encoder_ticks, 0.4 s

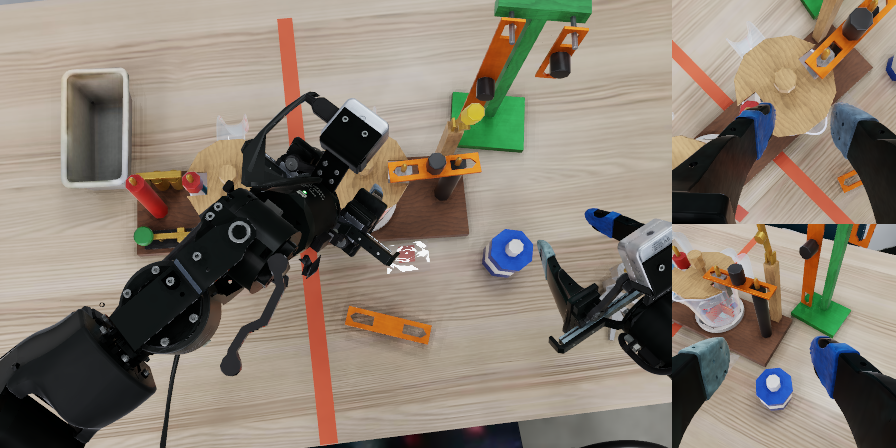R joints -43 41 21 104 36 27 -1, 246 -249 192, 84 37 -40, 40 -92 0, 48. L joints -43 -17 63 88 -44 11 54, 333 -63 172, 43 -49 -76, -74 -67 1, 34. Camera 132 -15 817, 24 -4 -97, -15 -99 0
1560,2517,2286,3230,2459,2359,2038,48,1558,1856,2766,3046,1549,2173,2665,34

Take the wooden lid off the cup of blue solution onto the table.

1560,2517,2286,3230,2459,2359,2038,50,1454,1712,2715,3004,1411,1995,2836,42
